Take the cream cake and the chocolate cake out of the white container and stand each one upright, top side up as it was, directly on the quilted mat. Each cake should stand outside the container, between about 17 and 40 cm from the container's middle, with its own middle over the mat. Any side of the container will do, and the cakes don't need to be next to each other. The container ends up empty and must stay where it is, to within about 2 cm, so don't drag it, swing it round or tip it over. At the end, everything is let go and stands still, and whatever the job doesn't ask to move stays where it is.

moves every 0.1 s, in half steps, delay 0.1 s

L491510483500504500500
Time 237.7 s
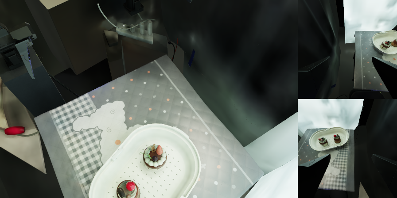C560 R429602314543565438417502444086 L533601385543564437418499443086

L484522464500508500500
L470540434502514502500
L459550415502518502500
L451556402502522502500
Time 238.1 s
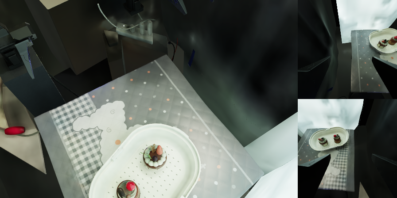C560 R429602314543565438417502444086 L527608373537566434413499450086

L452556400502522500500
L450558396502524500500
L448558399502522500500
L448556399502522500500
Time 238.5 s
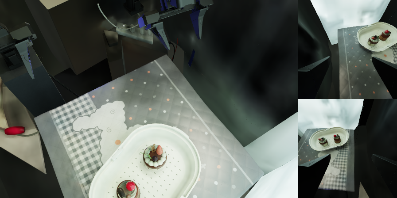C560 R429602314543565438417502444086 L518620353527567431407499464086

L450554398504524499500
L450556396502524500500
L450558396502524502500
L452558396502522500500
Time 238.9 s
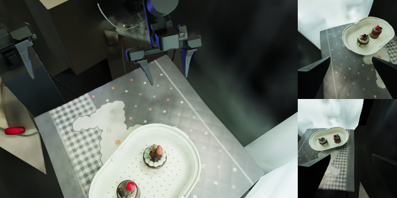C560 R429602314543565438417502444086 L507633332515569429402500479086

L454560398502522500500
L464556410502520500500
L472552421502518500500
L485538444502514500500
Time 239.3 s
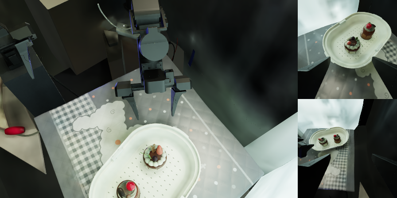C560 R429602314543565438417502444086 L500645314505570429400500492086

L492528463500510500500
L495512483
L499502494
hold
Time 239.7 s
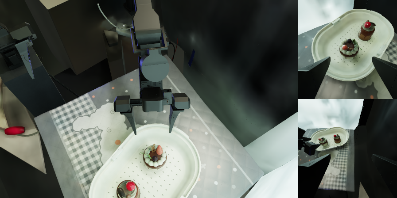C560 R429602314543565438417502444086 L499649310502570429400500496086

L498496498
hold
hold
hold
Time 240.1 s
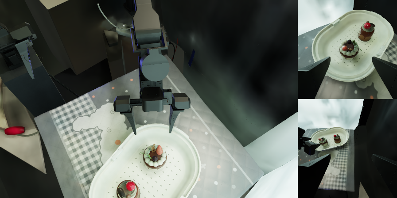C560 R429602314543565438417502444086 L499648310502570429400500497086

hold
L502518484504500499500
L505532467
L503546455506500501500
L505550451
L503542455
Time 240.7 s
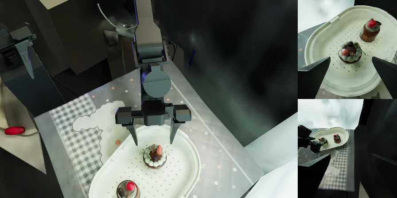C560 R429602314543565438417502444086 L500656302502573431400500497086

L502540463
L500528474502500500460
L499520480502500500460
L500508490500500500474
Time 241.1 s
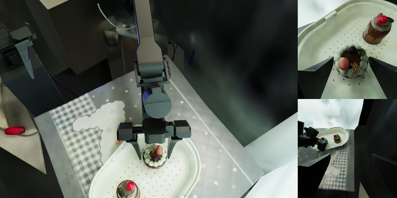C560 R429602314543565438417502444086 L500662296502573432400500497053

L502504498500500500493
L500504500500500500495
L498504500500500500495
L498482502500500500495
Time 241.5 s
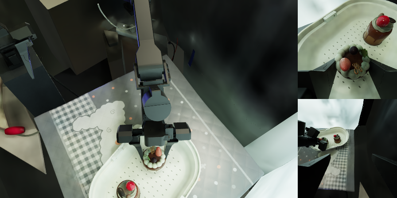C560 R429602314543565438417502444086 L500663296502573431400500497051

L501458504500500500505
L498422512
L495396521
R517514489502498502500 L486408553
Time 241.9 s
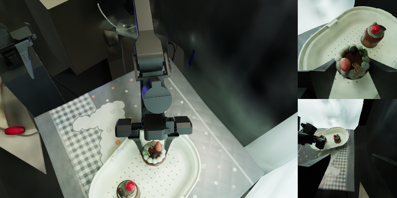C560 R429602314543565438417502444086 L500650298502573432400500497051

R533528479505498503500 L480432582
R563548460507496505500 L473472601500502500500
R581558447509494507500 L472496609
R592566439509492507500 L472522609
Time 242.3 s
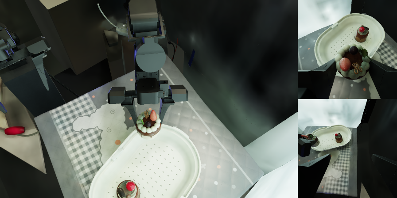C560 R440611307543570443419502442086 L495641317501573432400500498051

R594568439509492507500 L472538608
R596568439509492509500 L479554584500502500500
R595568437509492509500 L483564561
R594570437509492509500 L491554532
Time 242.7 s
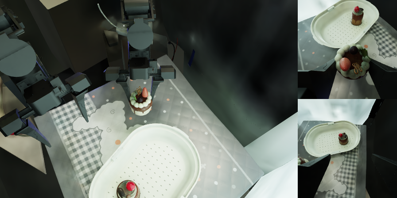C560 R460626295542576451422502437086 L491651335501573432400500499051

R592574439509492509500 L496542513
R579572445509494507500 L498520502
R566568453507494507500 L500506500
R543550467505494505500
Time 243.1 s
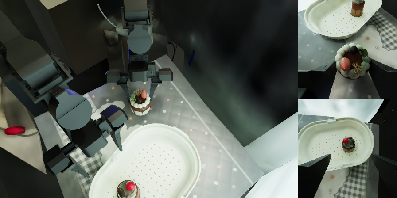C560 R476642284539582458425502434086 L491656336501573432400500499051

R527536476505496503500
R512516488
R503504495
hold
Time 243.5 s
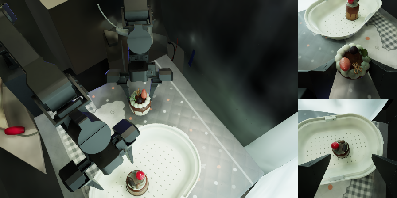C560 R479647281538583461426502433086 L491656336501573432400500499051

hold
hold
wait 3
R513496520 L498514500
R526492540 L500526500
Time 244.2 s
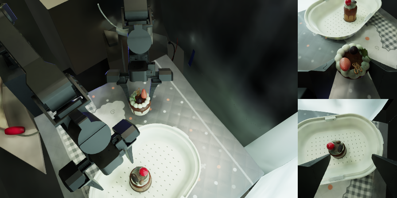C560 R479647282539583461426502432086 L490656336501573431400500499051

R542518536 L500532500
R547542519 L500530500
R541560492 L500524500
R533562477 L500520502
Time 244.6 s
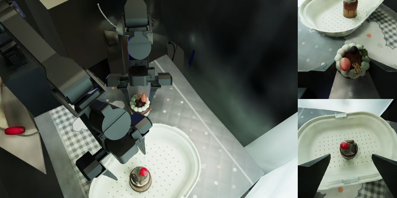C560 R488653287539583461427502432086 L490662336500573431400500499051

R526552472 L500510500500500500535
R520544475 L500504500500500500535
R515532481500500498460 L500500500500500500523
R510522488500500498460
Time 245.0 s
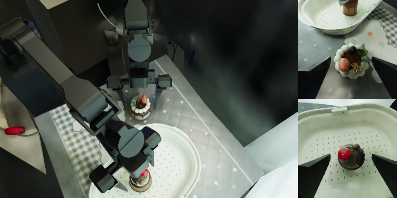C560 R492663282539583460426502433072 L490663336500573431400500499087

R505514495500500500469 L500488512
R502502498500500500491 L501474522
L500454538
L499440549
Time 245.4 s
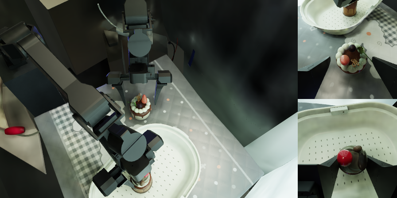C560 R493663281539583460426503433044 L490658340501573431400500499086

R496478501 L500434553
R496454501 L499432549
R483416509 L500446536
R468392515500502500500 L498460527
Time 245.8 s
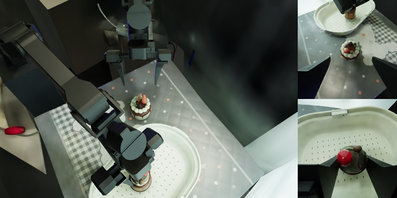C560 R492656282539583461426503433044 L490645349501573431400500499086

R436410528500504500500 L500480510
R407440539 L500492502
R390476547498504500500
R386502550500506500500
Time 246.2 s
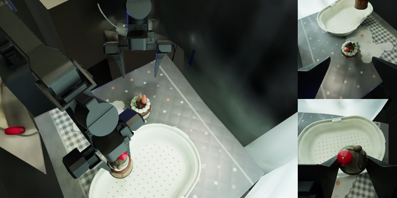C560 R475641289538583459424502435044 L490642351501572431400500499086

R386520548
R388536548500504500500
R407552539
R426564530500504500500
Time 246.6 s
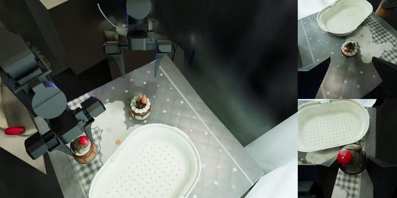C560 R453647298536583458422502437044 L490642351501573431400500499086

R460558518
R483546507498502500500
R496524503
R498508500
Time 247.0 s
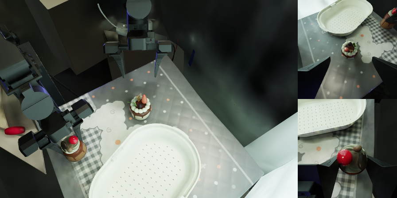C560 R448656301537583457422503438044 L490642351501573431400500499086

hold
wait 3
R500512500
R502526500
R500534500
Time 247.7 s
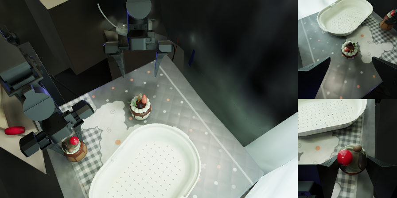C560 R448658300537582457422502438044 L490642351501573431400500499086

R500530500
R500524500
R500518500
R500510500502500500540
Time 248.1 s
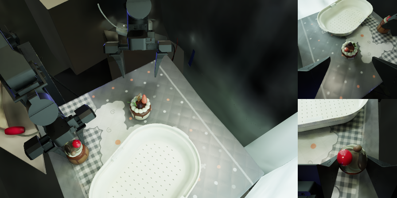C560 R448663300537582457422502438044 L490642351501573431400500499086

R500506500502500500540
R498504500500502500528
R498502500500500500507
R491488509
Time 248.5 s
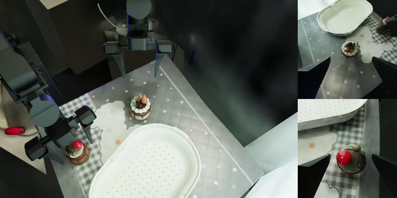C560 R448664300536582457421502438086 L490642351501573431400500499086

R488470516
R480448527
R475436532
R473426535
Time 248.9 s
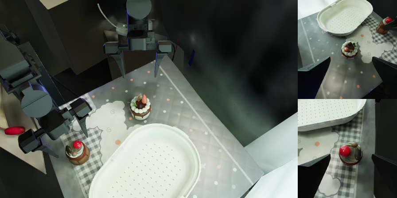C560 R445654305537582457421503438086 L490642351501573431400500499086

R473426533
R481440523
R486460516
R493480507
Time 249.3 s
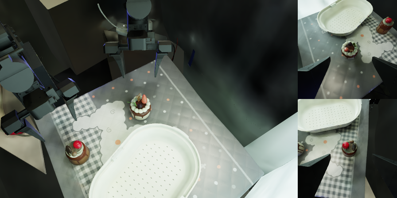C560 R441642310537582457421503438086 L490642351501573431400500499086

R496494503
hold
hold
hold
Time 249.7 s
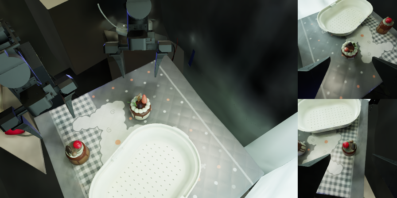C560 R440641310537582457421503438086 L490642351501573431400500499086

hold
hold
hold
hold
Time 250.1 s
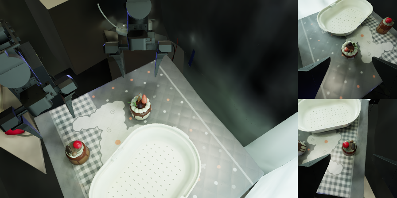C560 R440641310537583457421503438086 L490642351501573431400500499086

hold
hold
hold
hold
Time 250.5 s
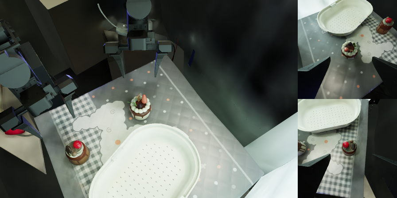C560 R440641310537583457421503438086 L490642351501573431400500499086

hold
hold
hold
hold
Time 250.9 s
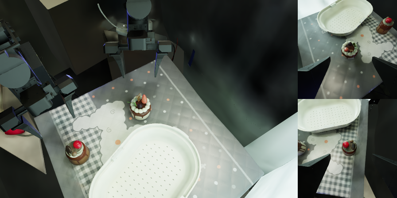C560 R440641310537583457421503438086 L490642351501573431400500499086

done
